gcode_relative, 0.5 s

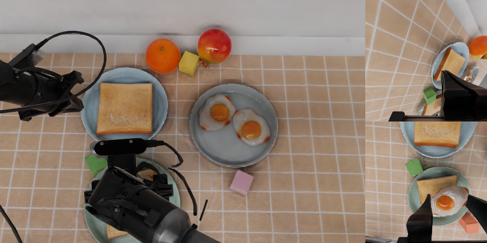R 264 84 64, 19 3 -98, 15 -99 0, 76. L 432 216 64, 18 -41 -89, 40 -80 45, 0. Camera 157 -13 757, 34 2 -94, 5 -100 -1

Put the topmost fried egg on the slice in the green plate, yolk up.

T1 G91 G1 X-8.0 Y6.3 Z-16.8 A-0.2 B0.4 C-2.0 S91.5
